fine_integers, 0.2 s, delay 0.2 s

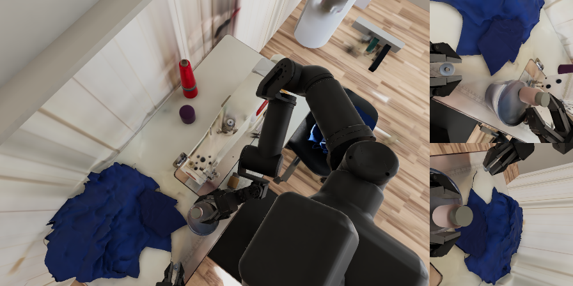R 225 59 141, 48 76 -44, 85 -53 0, 52. L 182 252 114, 38 -52 -77, -80 -60 1, 20. Camera 202 12 951, 15 -21 -97, -80 -60 0
22454,5925,14146,-20152,-11142,-12591,5153,18232,25228,11382,24110,-12000,8708,1961

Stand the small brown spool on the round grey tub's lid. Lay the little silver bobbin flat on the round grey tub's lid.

19534,3014,17760,-20482,-12029,-11854,5996,18227,25242,11361,24110,-11998,8714,688
